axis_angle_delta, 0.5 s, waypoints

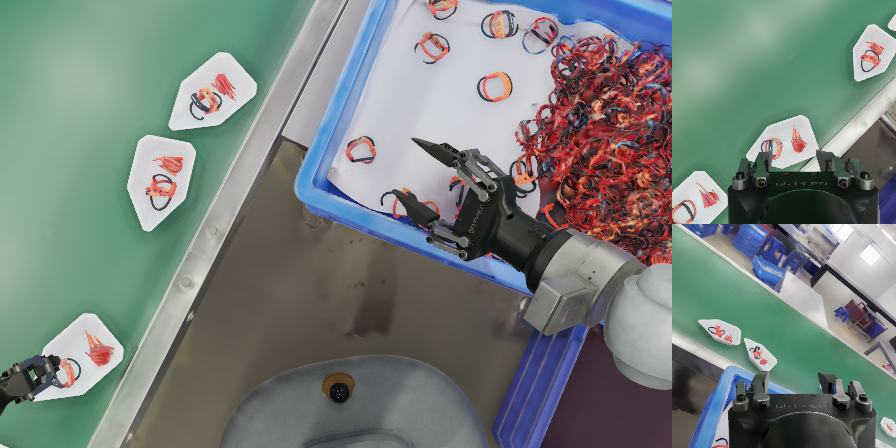R 376 -112 279, 69 58 -43, 70 -40 58, 60. L 240 345 156, 24 -8 -97, 23 -96 13, 53. Camera 205 -6 1055, 16 -3 -99, -16 -99 0

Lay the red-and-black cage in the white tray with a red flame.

done
